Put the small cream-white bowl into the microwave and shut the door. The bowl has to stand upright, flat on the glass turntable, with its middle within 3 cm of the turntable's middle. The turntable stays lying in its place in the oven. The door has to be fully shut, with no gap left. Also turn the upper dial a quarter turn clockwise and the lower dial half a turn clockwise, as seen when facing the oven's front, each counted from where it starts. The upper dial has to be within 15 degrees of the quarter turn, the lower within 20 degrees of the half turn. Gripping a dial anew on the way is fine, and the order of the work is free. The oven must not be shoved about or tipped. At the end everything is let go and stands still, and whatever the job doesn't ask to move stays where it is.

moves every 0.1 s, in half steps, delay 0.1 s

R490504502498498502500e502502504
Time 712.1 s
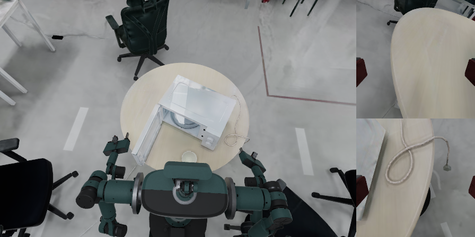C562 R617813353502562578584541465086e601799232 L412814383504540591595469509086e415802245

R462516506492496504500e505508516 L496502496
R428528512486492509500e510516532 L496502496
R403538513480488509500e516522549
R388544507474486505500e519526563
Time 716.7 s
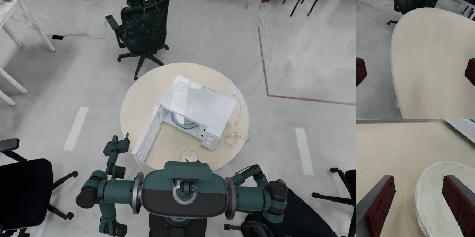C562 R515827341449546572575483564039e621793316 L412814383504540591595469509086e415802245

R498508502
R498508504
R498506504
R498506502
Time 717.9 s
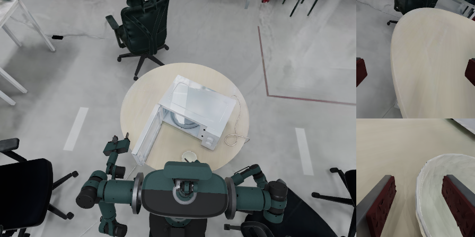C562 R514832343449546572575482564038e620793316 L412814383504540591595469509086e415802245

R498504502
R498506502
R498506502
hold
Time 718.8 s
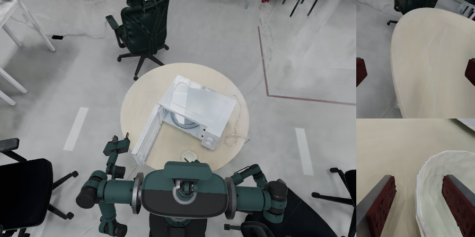C562 R514833343449546572575482564023e620793316 L412814383504540591595469509086e415802245

R500500500500500500477
R500500500500500500493
R500500500500500500493
R500500500500500500493
R500488500
R500476500
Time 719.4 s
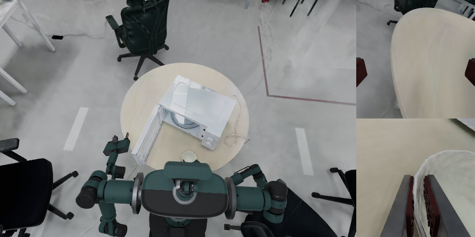C562 R514833343449547572575482564007e620793316 L412814383504540591595469509086e415802245

R500472500
R500472500
R500484500
hold
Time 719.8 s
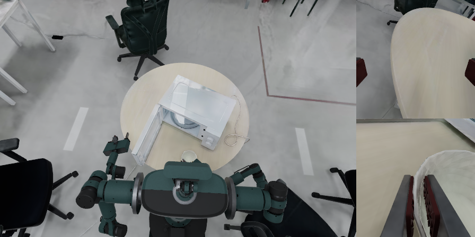C562 R514828343449546572574482564007e620793317 L412814383504540591595469509086e415802245

hold
hold
R498500506e498500500
R493500522504502498493e490498504
R486498545508506498493e478498509
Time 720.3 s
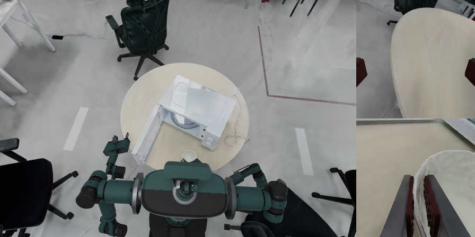C562 R514827344449546573575482564007e619793317 L412814383504540591595469509086e415802245

R477494565510508500493e471496511
R472488581512510499493e465494514
R471484598512512497493e457492516
R471478612512516497493e451490516
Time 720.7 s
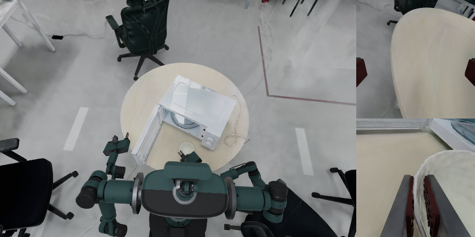C562 R509826360455541580579476557007e613791320 L412814383504540591595469509086e415802245

R474472621512518499493e445488517
R478468627510520502493e443484517
R486466629506522502493e441482515
R494464626504524502493e439480513
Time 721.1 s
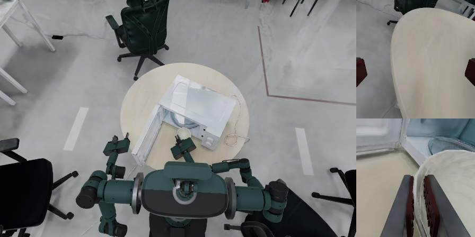C562 R504820387468534588586471542007e601788323 L412814383504540591595469509086e415802245

R500466620500524502493e436478509
R505472610496524504493e438478507
R513480597494524506493e442476505
R516486583492522506493e446476503
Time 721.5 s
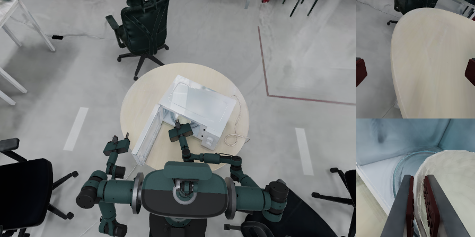C562 R506813416486535593594474524007e586783325 L412814383504540591595469509086e415802245

R517494569490520506493e450476500
R519502555490518506493e454478498
R516508541490514504493e460480496
R513512529490512504493e466482496
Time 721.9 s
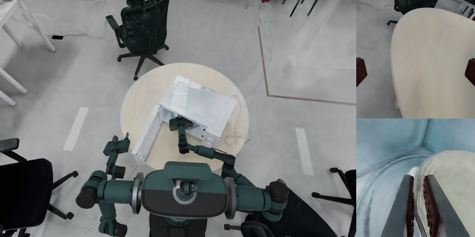C562 R511814429497542591597479512007e576779325 L412814383504540591595469509086e415802245

R511512519490510504493e472486497
R509508512492506504493e480490497
R504506506e488494499
R500504502e492496500
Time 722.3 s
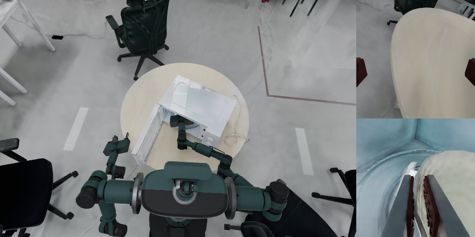C562 R513815432501546589598483508007e572776325 L412814383504540591595469509086e415802245

hold
hold
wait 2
R500502502
R502504502
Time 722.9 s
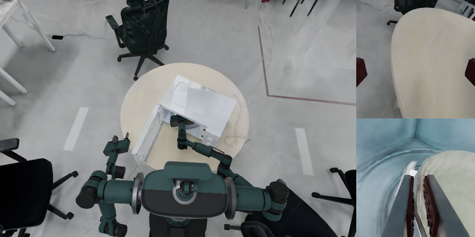C562 R513816432501546589598483508007e572776325 L412814383504540591595469509086e415802245

R502506502
R500506502
R500504502
R502504502
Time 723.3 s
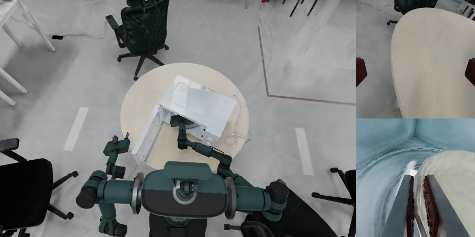C562 R513817432501546589598483508007e571776325 L412814383504540591595469509086e415802245

R502506502
R500506504
R500506504
R502506502
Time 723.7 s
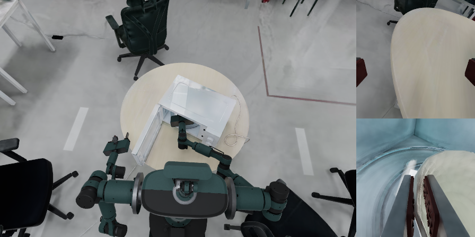C562 R513818433501546589598483508007e571776324 L412814383504540591595469509086e415802245

R502504502
R500504502
R500504502
hold
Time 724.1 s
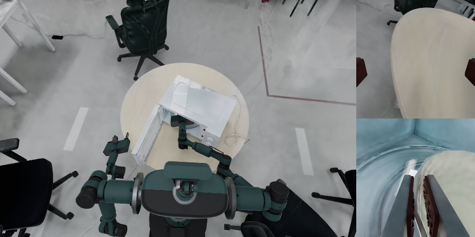C562 R513819433501546589598482508007e571776324 L412814383504540591595469509086e415802245

hold
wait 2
R500500500500502500540
R500500500500502500540
R500500500500500500531
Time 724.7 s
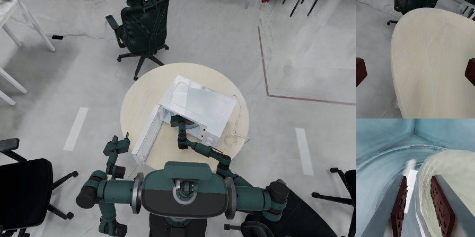C562 R513819433501546589598483508037e570776324 L412814383504540591595469509086e415802245

R502500500500500500512
hold
hold
hold
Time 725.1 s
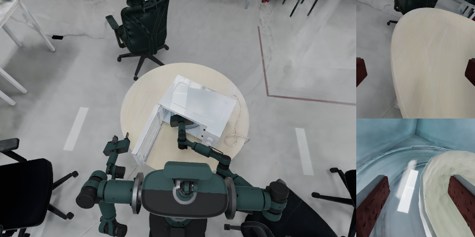C562 R513819433501546589598483508049e570776324 L412814383504540591595469509086e415802245

R500494490
R499488480
R499484478
R501484478
R501492486
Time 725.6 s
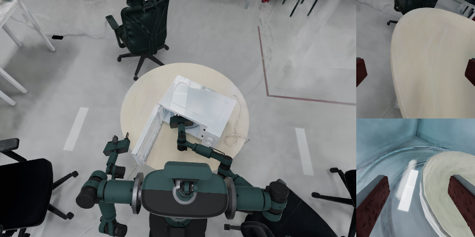C562 R512816429501546589598483508049e573778324 L412814383504540591595469509086e415802245

R501492486
R501486480
R501484478
R501484478
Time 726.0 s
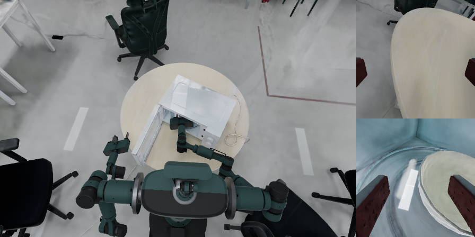C562 R512813425501546589598483508049e575780323 L412814383504540591595469509086e415802245

R501490486
R500498494
hold
hold
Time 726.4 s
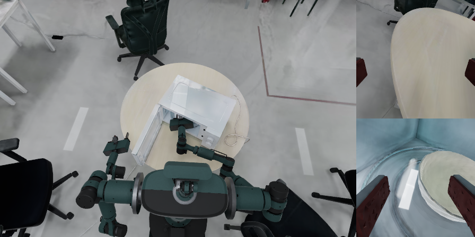C562 R512812423500546589598483508049e577782322 L412814383504540591595469509086e415802245

hold
R500500494502498496500e502504496
R493504476509494488500e505516484
R485508449519488481500e513532469
R474510421525482477500e520544455
R463508396527478475500e521550445
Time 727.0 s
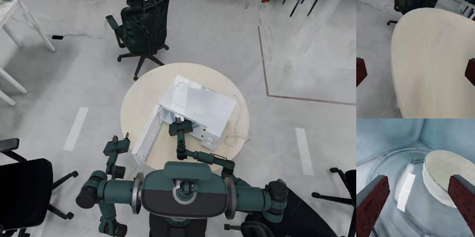C562 R510812415499537593595471512049e578786318 L412814383504540591595469509086e415802245

R452502376529474479500e523548437
R449498366527474483500e523546435
R456494370523478487500e519536441
R467492391518482495500e516528451
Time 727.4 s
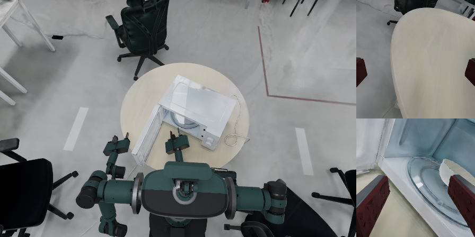C562 R500812388485517597586454521049e582795306 L412814383504540591595469509086e415802245

R481494431510488498500e513516469
R493500474e503506488
R500500496
hold
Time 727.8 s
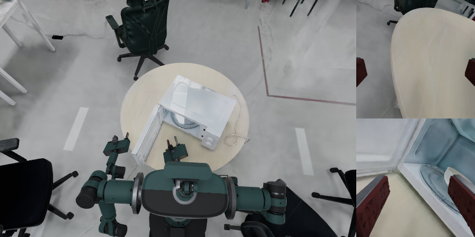C562 R496811376478511597583450524049e585799299 L412814383504540591595469509086e415802245

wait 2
R512504499500504502500e504504492
R544508498502512504500e513514473
R584516494502522506500e528524449
R619526486502530506500e539530428
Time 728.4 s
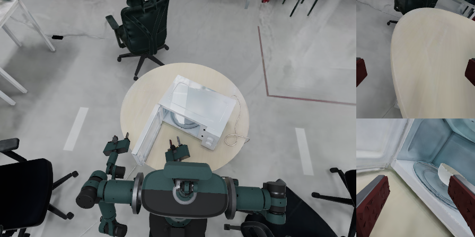C562 R503812375485509598586452518049e587801295 L412814383504540591595469509086e415802245

R645532475504534504500e548528412
R660534462506536500500e551524401
R658530450508534496500e547516402
R640522447508530492500e542506410
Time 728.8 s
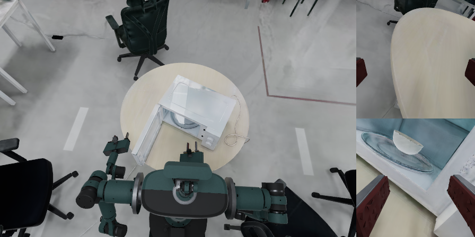C562 R539819368513504599588453490049e597806275 L412814383504540591595469509086e415802245

R608514453506524492500e531500430
R563508469504514496500e518498459
R521504489e507500484
R504502498
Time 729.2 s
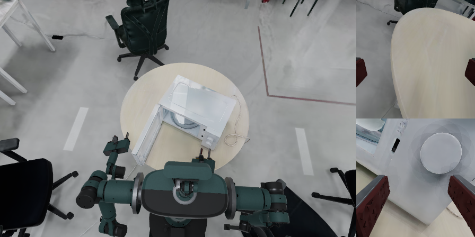C562 R554821361525500597584450479049e602807264 L412814383504540591595469509086e415802245

hold
hold
hold
R504492508500504500510
R509484518500508500510
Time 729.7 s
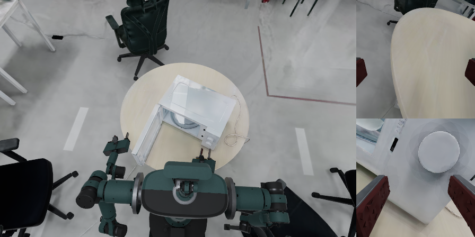C562 R554821361525500597584450478053e601807264 L412814383504540591595469509086e415802245

R507486514500508500500
R507488514500514500500
R509486518500520500500
R507486514500514500500
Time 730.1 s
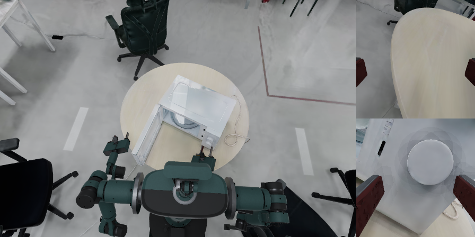C562 R556817365536500593580449469059e596806266 L412814383504540591595469509086e415802245

R507486514500514500500
R511484517500520500500
R507486514500516500500
R502494506500506500500
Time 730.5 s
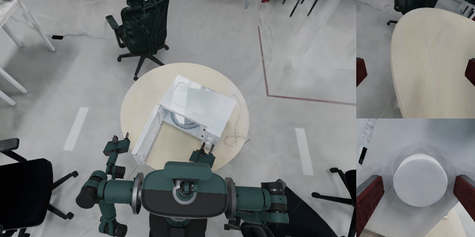C562 R558814368546500589577449461059e590805270 L412814383504540591595469509086e415802245

hold
hold
hold
R500500500500500500460
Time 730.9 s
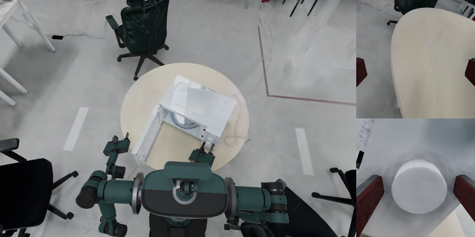C562 R558814368547500588576449459059e588805271 L412814383504540591595469509086e415802245

R500500500500500500460
R500500500500500500460
R500500500500500500462
R500500500500500500462
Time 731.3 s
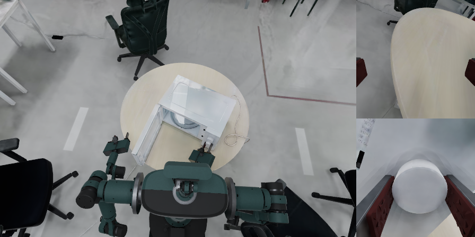C562 R558814368547500588576449459038e588805271 L412814383504540591595469509086e415802245

R500500500500500500462
R500500500522500541490
R500500500542500580490
R500500500546500586490
R500500500546500586490
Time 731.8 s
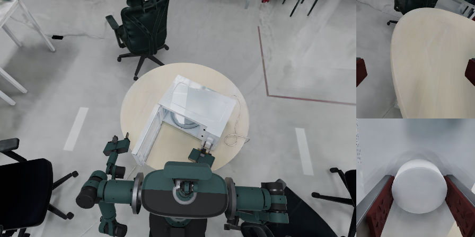C562 R558814369547500588588503453038e588805271 L412814383504540591595469509086e415802245

R500500500546500586490
R500500500546500586490
R502500500546500586490
R502500500546502586490
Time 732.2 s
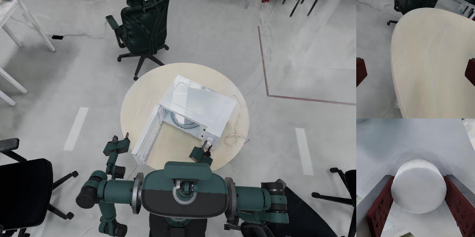C562 R557814369546500589561573468038e588805271 L412814383504540591595469509086e415802245

R502500500546502586490
R502500500546500586490
R502500500546500586490
R500500498546500586490
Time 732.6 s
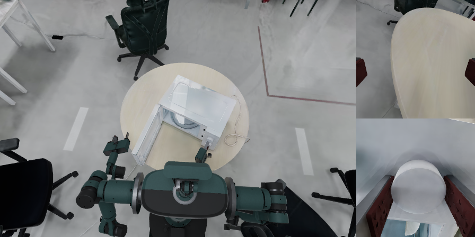C562 R557813369547500588506600497038e587805271 L412814383504540591595469509086e415802245

R500500498546500586490
R502502500546500586490
R502502500544500586490
R500502500544500586490
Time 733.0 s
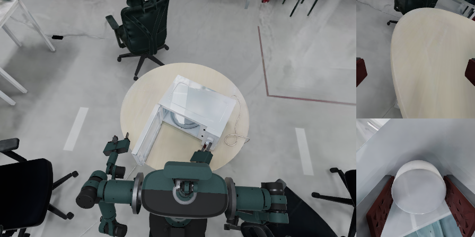C562 R557813369547500588436569534038e588805271 L412814383504540591595469509086e415802245

R500502500524500547490
R502502500504500506490
hold
hold
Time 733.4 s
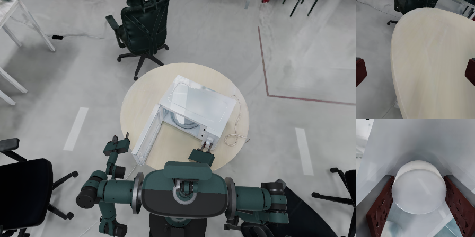C562 R557813369547499588424550541038e588805271 L412814383504540591595469509086e415802245

R500502500498500500530
R500502500498500500530
R500502500500500500523
R500500500500500500505
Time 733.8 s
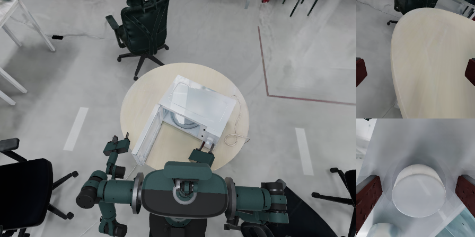C562 R558814369547500588424550541067e588805271 L412814383504540591595469509086e415802245

hold
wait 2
R500488500
R500476500
R500472500
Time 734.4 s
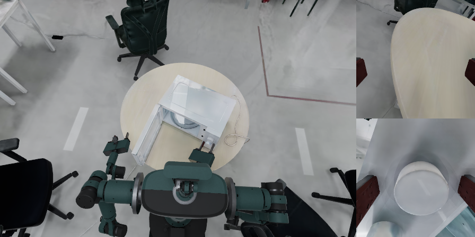C562 R558812369547500588424551540067e588805271 L412814383504540591595469509086e415802245

R500472500
R500472500
R500474500
R500482500
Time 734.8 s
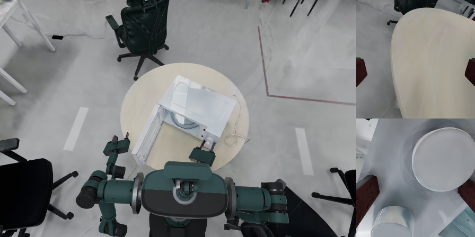C562 R558806368547500588424551541067e588805270 L412814383504540591595469509086e415802245

R500480500
R500474500
R500472500
R500474500
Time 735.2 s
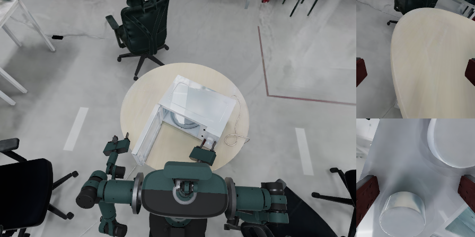C562 R558800368547500588424551541067e588805270 L412814383504540591595469509086e415802245

R500474500
R500472500
R500480500
R498492502
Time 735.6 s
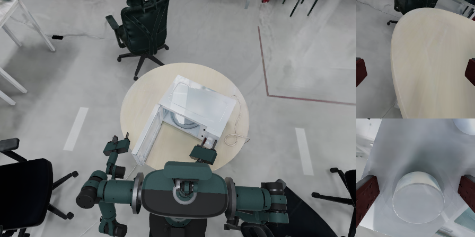C562 R558796368547500588424551541067e588805270 L412814383504540591595469509086e415802245

R498498500
R500500500
hold
R500500500500500500460
R500500500500500500460
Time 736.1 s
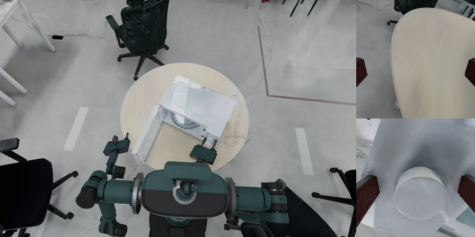C562 R558795368547500588424551541060e587805270 L412814383504540591595469509086e415802245

R500500500500500500460
R500500500500500500462
R500500500500500500462
R500500500500500500462
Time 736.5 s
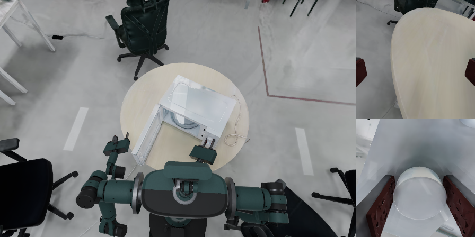C562 R558795368547500588424551541038e587805270 L412814383504540591595469509086e415802245

R500500500522500541490
R500500500544500580490
R500500500546500586490
R500500500544500586490
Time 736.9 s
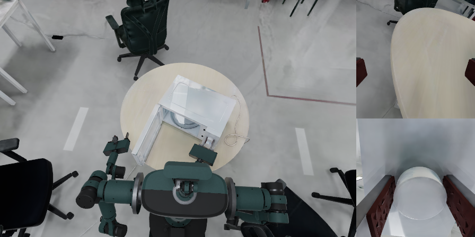C562 R558795369547500588412507547038e587805270 L412814383504540591595469509086e415802245

R502500500546500586490
R502500500546500586490
R502500500546502586490
R502500498546502586490
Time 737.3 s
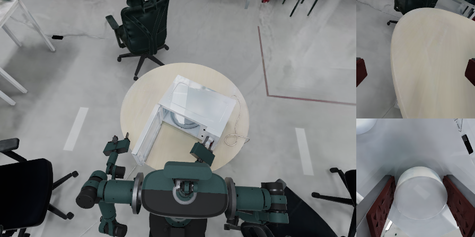C562 R557795369546500589439427532038e588805271 L412814383504540591595469509086e415802245

R502500498524500545490
R502500500502500506490
hold
hold
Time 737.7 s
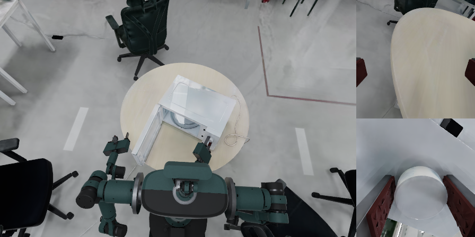C562 R557795369546500589455414523038e588805271 L412814383504540591595469509086e415802245

R502500498500502500528
R502500498500502500528
R500500500500500500522
hold
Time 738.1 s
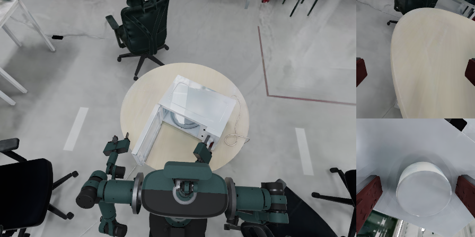C562 R558795368547500588455414524064e588805271 L412814383504540591595469509086e415802245

hold
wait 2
R500498498500484500500
R498496496500468500500
R500496492500464500500
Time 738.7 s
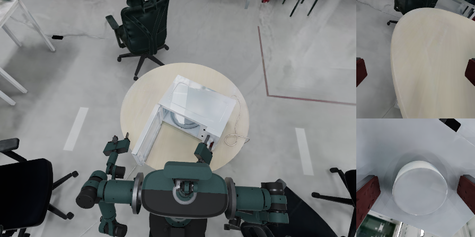C562 R558794368540500592454414520065e593806269 L412814383504540591595469509086e415802245

R500494490500464500500
R503492484500480500500
R505488478500494500500
R503486476
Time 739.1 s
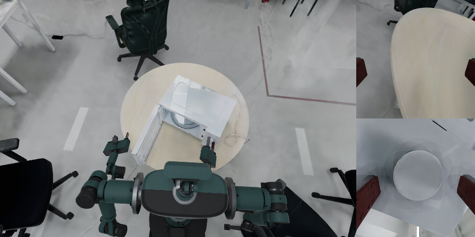C562 R558792365521500598451413511065e608807264 L412814383504540591595469509086e415802245

R503488482500498500500
R502494492
hold
hold
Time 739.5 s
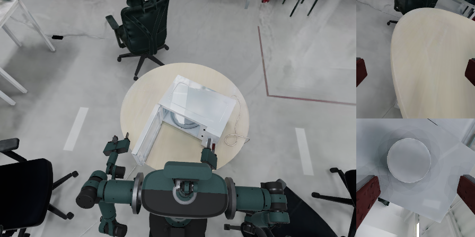C562 R558790363520500598451413510065e609807262 L412814383504540591595469509086e415802245

hold
L504498504500504502500e494502504
L518496509500514506500e475506511
L537496514501526514500e451508520
L551496518501538520500e430510533
